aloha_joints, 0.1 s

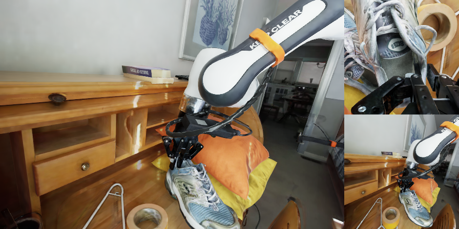R joints 6 10 -1 -127 13 145 32, 580 73 189, 12 15 -98, 60 77 19, 13. Camera 368 468 472, 51 -82 -27, -83 -55 11
[0.100, 0.175, -0.011, -2.210, 0.231, 2.533, 0.566, 0.16]

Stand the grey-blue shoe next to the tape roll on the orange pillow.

[0.102, 0.164, -0.012, -2.219, 0.230, 2.533, 0.568, 0.00]
